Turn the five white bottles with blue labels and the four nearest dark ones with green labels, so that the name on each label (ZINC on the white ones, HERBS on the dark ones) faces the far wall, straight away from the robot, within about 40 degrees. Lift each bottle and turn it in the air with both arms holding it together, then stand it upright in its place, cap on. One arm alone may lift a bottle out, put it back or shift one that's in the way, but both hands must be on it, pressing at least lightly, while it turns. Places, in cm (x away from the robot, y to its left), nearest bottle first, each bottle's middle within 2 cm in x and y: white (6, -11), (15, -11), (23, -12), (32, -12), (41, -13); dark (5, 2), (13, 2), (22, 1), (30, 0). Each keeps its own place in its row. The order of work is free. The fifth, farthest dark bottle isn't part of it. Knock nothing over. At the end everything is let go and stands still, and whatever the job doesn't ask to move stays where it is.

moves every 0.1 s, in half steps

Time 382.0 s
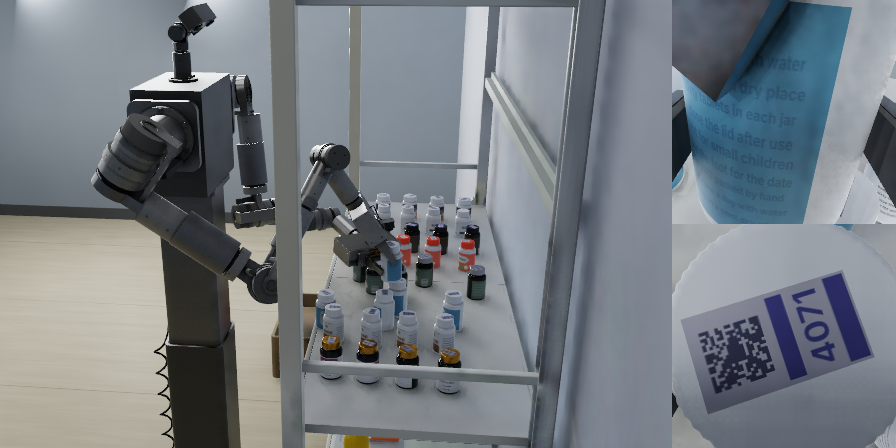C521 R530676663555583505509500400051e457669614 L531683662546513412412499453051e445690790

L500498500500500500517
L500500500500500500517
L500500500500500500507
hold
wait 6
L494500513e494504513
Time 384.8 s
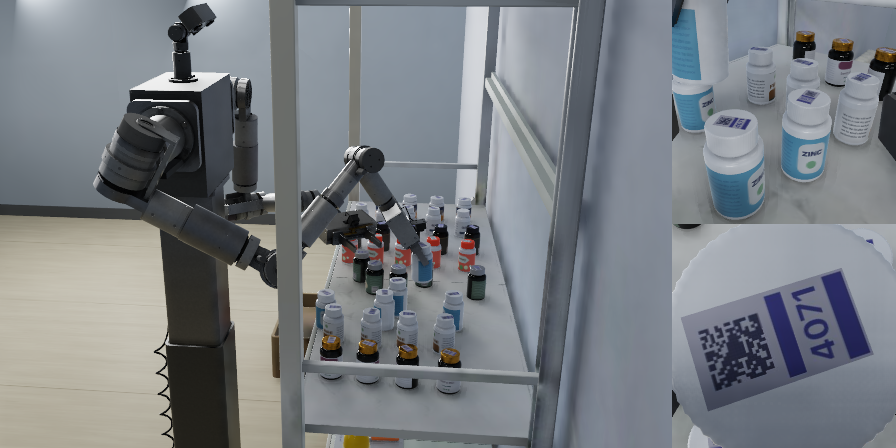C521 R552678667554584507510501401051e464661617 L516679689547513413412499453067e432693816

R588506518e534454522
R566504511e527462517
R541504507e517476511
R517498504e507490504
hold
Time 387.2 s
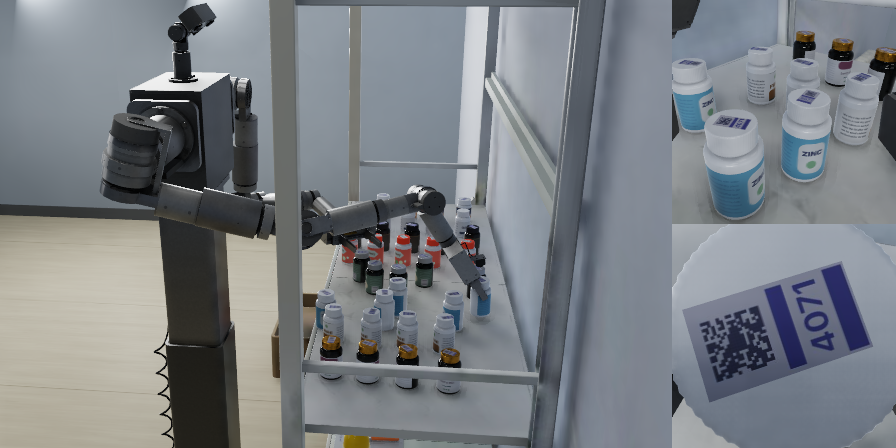C521 R587701667555584505509501400051e474644627 L516679689547513413412499453067e432693816

R500524500
R498524499
R500512500500500500516
R499504502500500500516
R499500502500500500507
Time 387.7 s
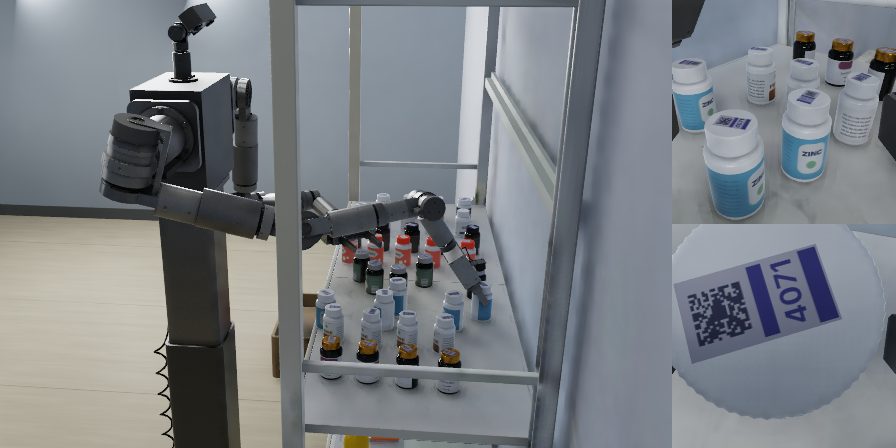C521 R587704667555583505509501400066e473645627 L516679689547513413412499453067e432693816

hold
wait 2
R497490498
R494478498
R493474500
R494474498
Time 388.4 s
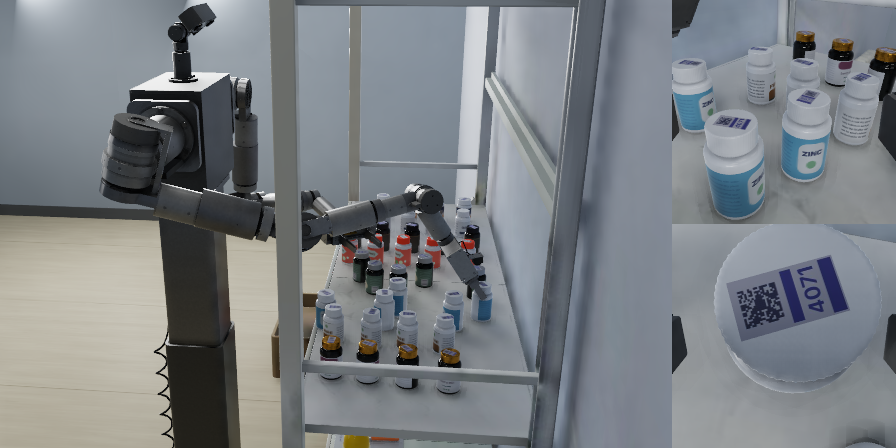C521 R585700668555583506510501400066e473646626 L516679689547513413412499453067e432693816

R494472498
R492472497e493506507
R494472498e494506510
R490476505
R492474502
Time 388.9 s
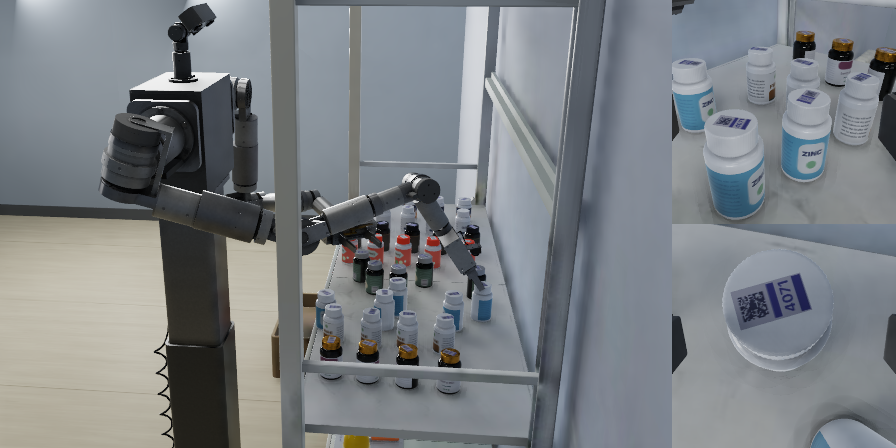C521 R583693667555583505509500400066e472647626 L516679689547513413412499453067e432693816

R496484500
R500494500
hold
hold
R495500492498500503500e502494504
R482500472496504514500e505486510
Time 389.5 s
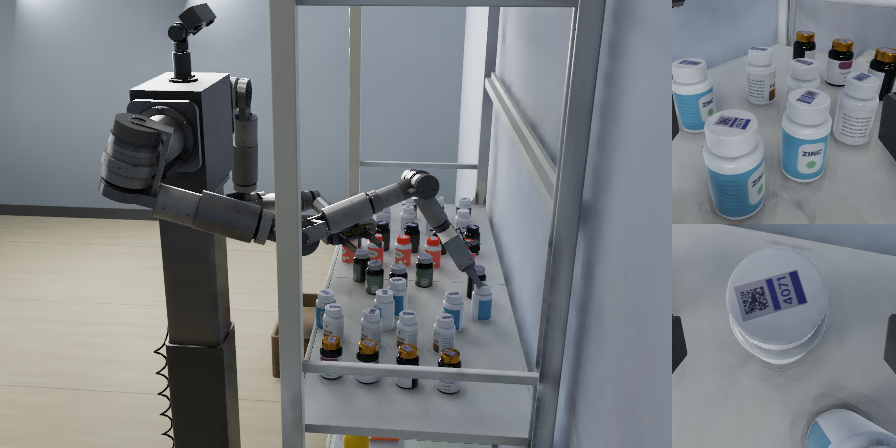C521 R582692665553585504508499400067e473646627 L516679689547513413412499453067e432693816

R461498456496506528500e508474517
R441498455498506537500e510466521
R430496465501504539500e509468520
R431498478503500535500e505472518
R454496494505500522500e502482511
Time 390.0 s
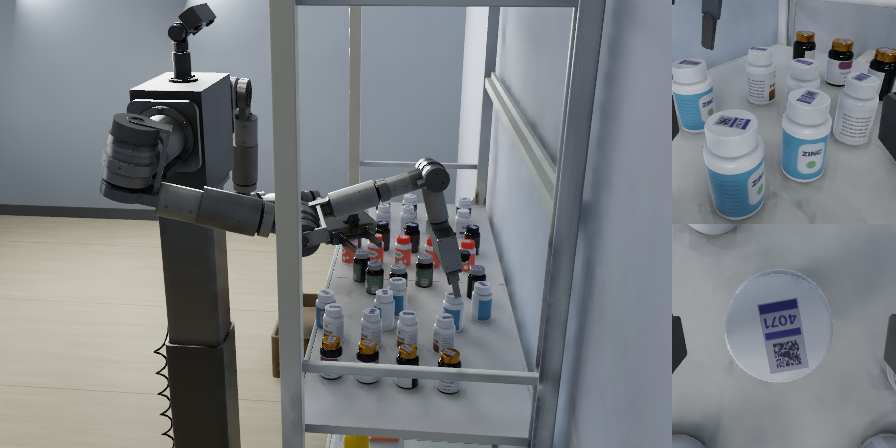C521 R566693654524597501505499400067e474639631 L516679689547513413412499453067e432693816

R482498503502500508500e502494504
R497498501
hold
hold
hold
R504510500
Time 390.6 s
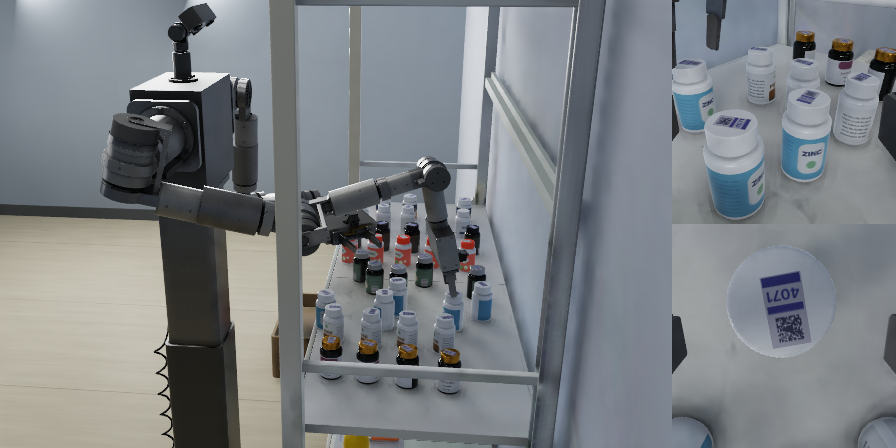C521 R565693654522598501505500400067e475638631 L516679689547513413412499453067e432693816

R511522502
R511526502
R508518503
R504520500
R502524501
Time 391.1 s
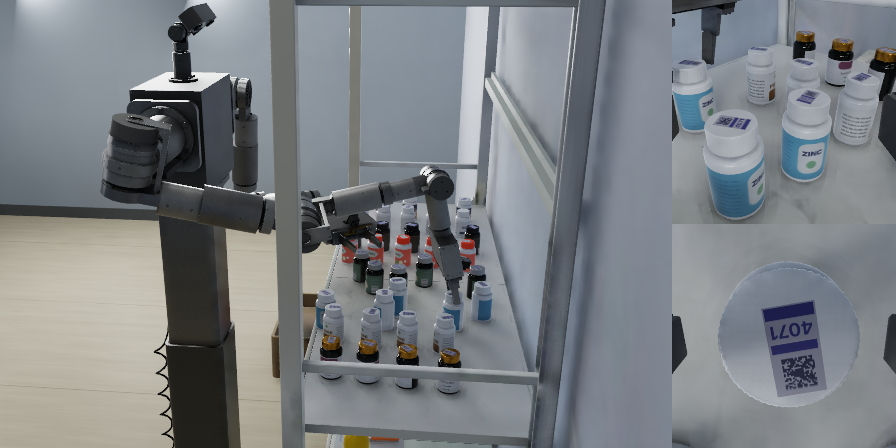C521 R567698655522598501506499400067e475637631 L516679689547513413412499453067e432693816

R500526500
R500518500
R500514500
R502516501
R502518501
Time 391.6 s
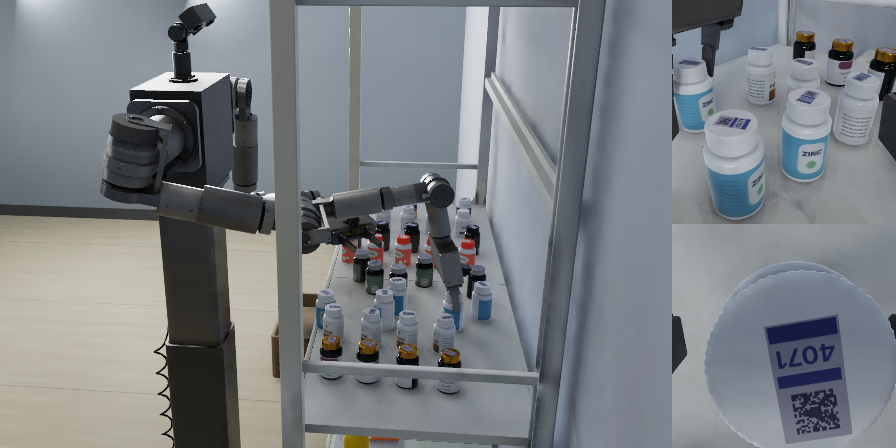C521 R568703656522598501506500400067e475637631 L516679689547513413412499453067e432693816

R500516500
R500514500
R500508500500500500469
R500504500500500500469
R500502500500500500486
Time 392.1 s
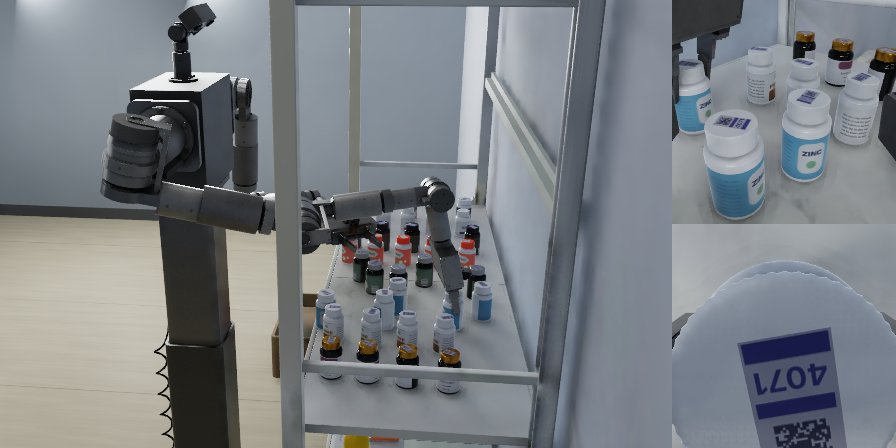C521 R568705656522597501506500400050e475637631 L516679689547513413412499453067e432693816

R498500499500500500487
R498500499502500501487
R500490500
R501476498
R500482500
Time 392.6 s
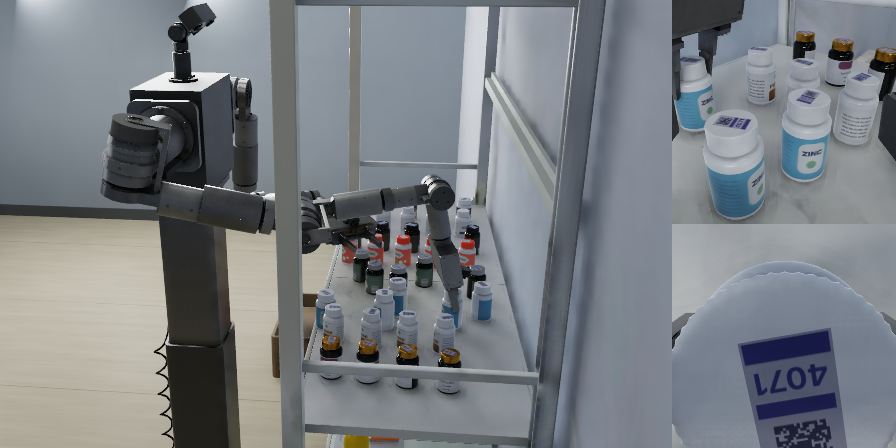C521 R568703655521598501506500400050e475637631 L516679689547513413412499453067e432693816

R502480501
R500474500
R502482501
R502492501
hold
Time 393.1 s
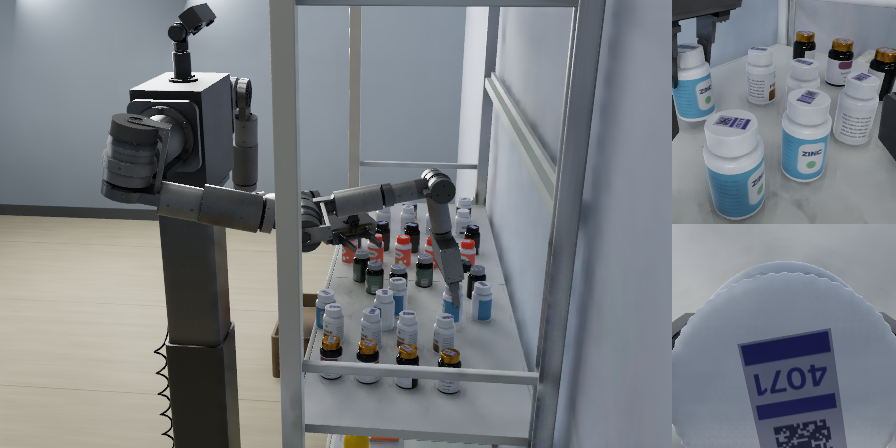C521 R568700655521598501506500400050e476637631 L516679689547513413412499453067e432693816

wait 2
R496494502e498504503
R487482506e493512507
R474468512e486524510
R460458517e480532516
R449454520e477536518
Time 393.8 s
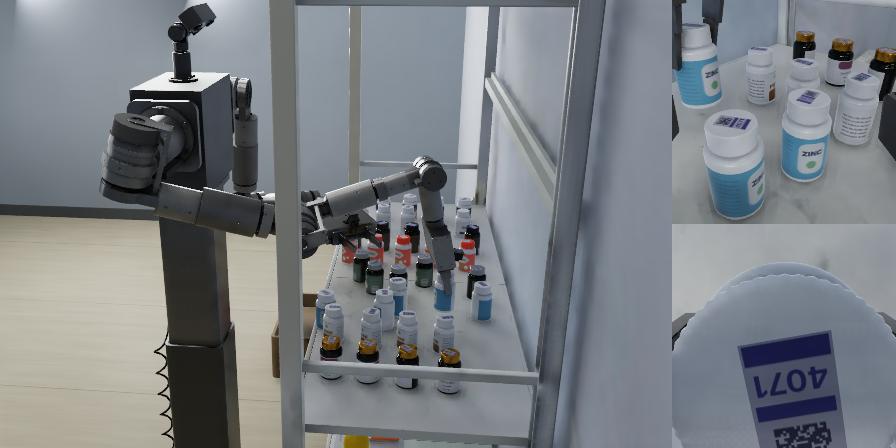C521 R561691657521598502506501400050e473641633 L516679689547513413412499453067e432693816

R441452522e474536519
R442458520e475532517
R450466515e480526513
R467480510e487516509
R487494506e495506504
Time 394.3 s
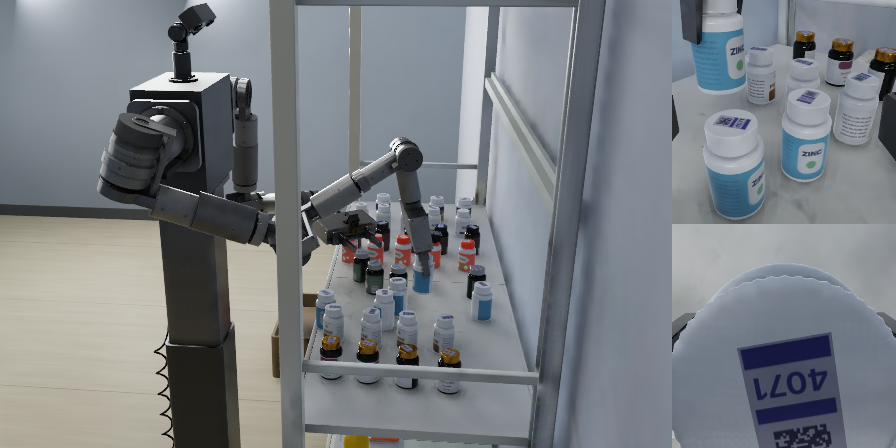C521 R549683660522598502506501400050e468648636 L516679689547513413412499453067e432693816

R496500502
hold
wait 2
R491496504e495504504
R465484513e485514512
R436474523e474526522
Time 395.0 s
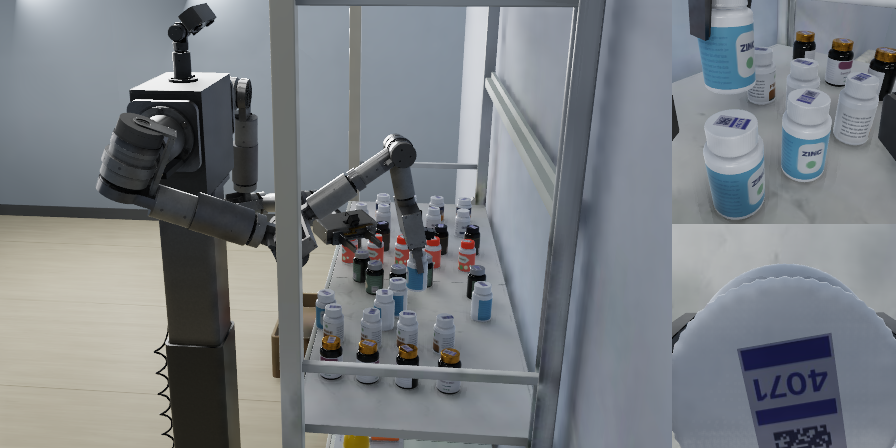C521 R544680662521598502506501400050e466650638 L516679689547513413412499453067e432693816

R418470528e467532526
R421474528e468528525
R447482520e478518517
R477494509e490508508
R496500502
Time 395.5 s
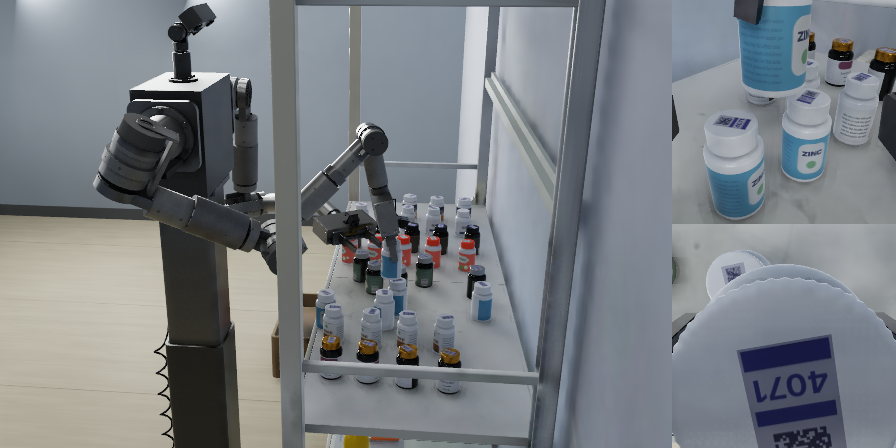C521 R531676666522598502506501400050e461655642 L516679689547513413412499453067e432693815

hold
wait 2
L510504485e509500487
L535516449e528500452
L560522410e550496414
L568514387e561488394
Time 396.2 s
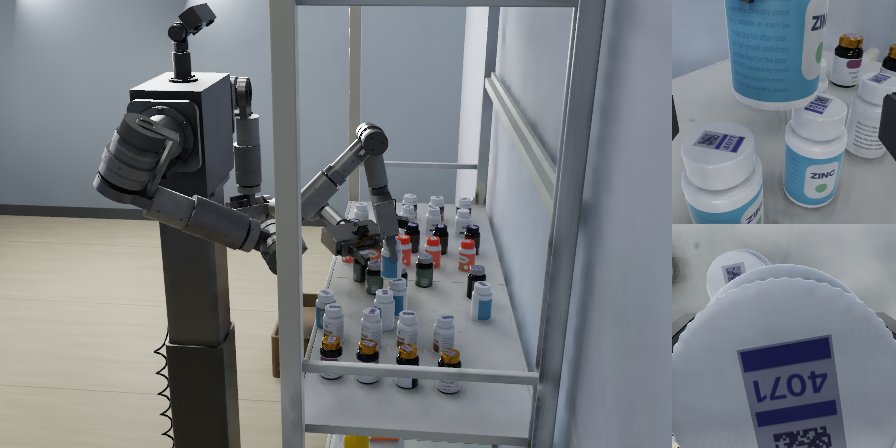C521 R531676666522598502506501400050e461655642 L524684676546514413412499453067e438692805

L558504390e557482399
L538496422e538484429
L516492468e517492470
L503496492
hold
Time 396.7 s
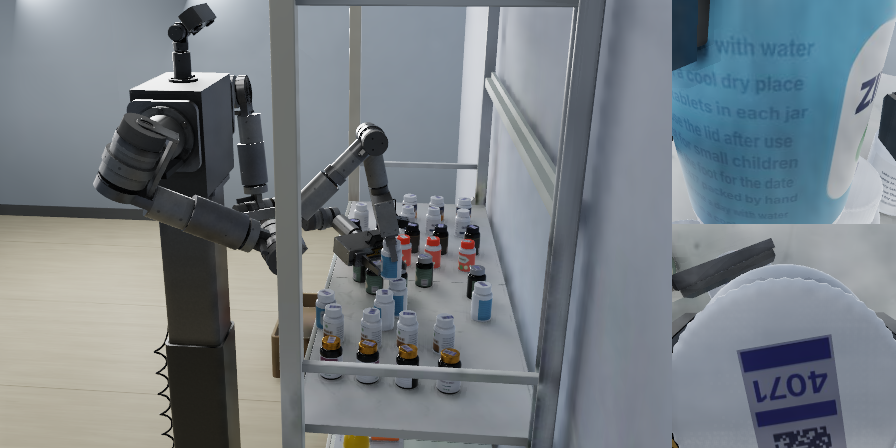C521 R531676666522598502506501400050e461655642 L530684664546513412412499453067e445690792

hold
hold
L500500500500500500479
L500500500500500500479
L500500500500500500493
hold
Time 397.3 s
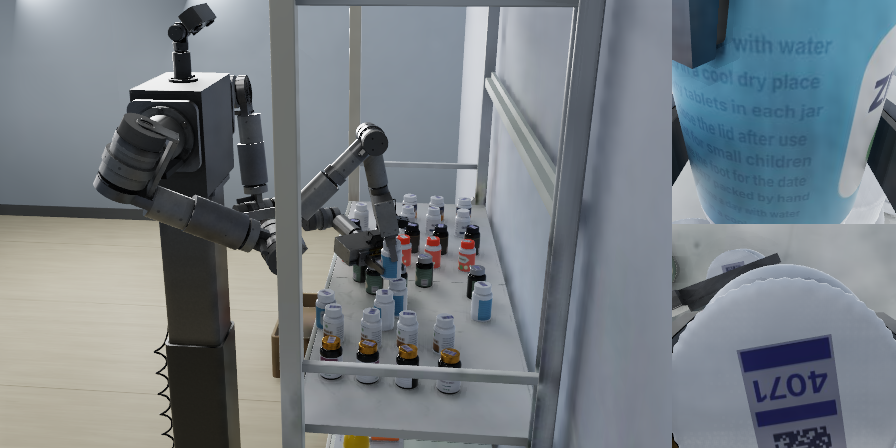C521 R530676666521598502506501400050e461655642 L531684664547513413412499453050e445690792

hold
hold
R500500500500500500518
R500500500500500500518
R498500499500500500507
R498500499
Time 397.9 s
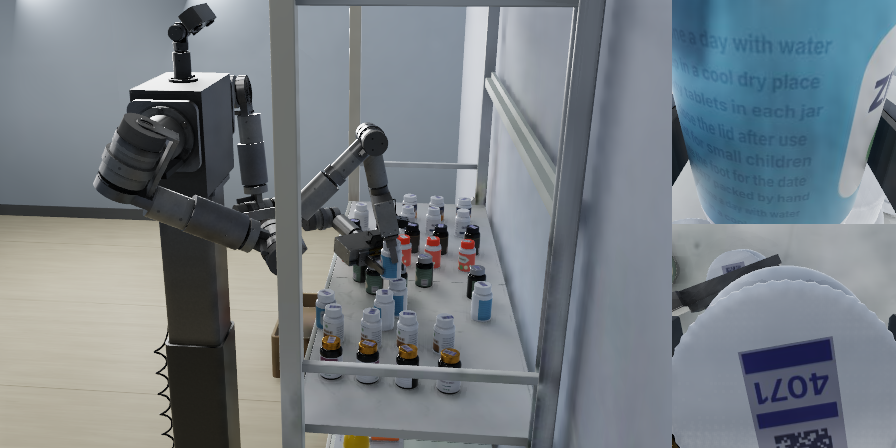C521 R530676666522598502506501400067e461654642 L531684664547513413412499453050e445690792

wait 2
R500500500498500511500
R497500501497500524500
R500494500499500528500
R502494501499500528500e544442483
R502494501500508514500e530466483
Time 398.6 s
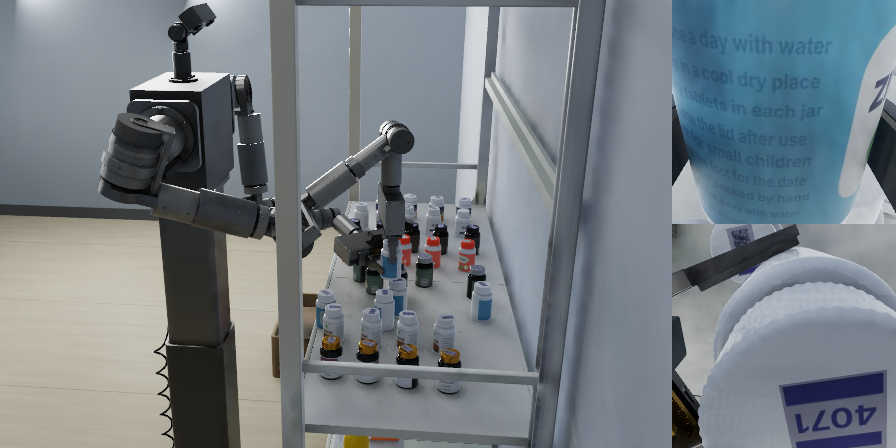C521 R529676668502600501505501400067e468645642 L531684664547513413412499453050e445690792

R504494493499518502500
R501498498500512500500
hold
hold
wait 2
R499500497500500500495
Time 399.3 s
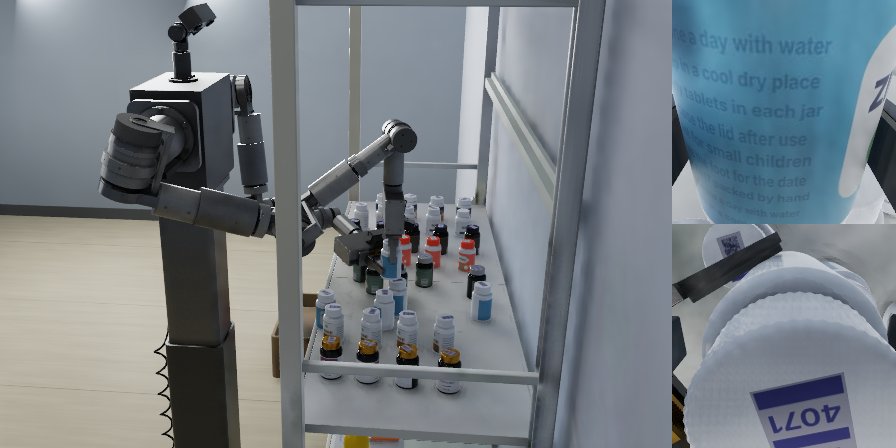C521 R530676667501600501498501400066e469644641 L531684664547513413412499453050e445690792

R499502494500500500495
R499502494
hold
R498500499500498500472
R498500499500498500472e505500489
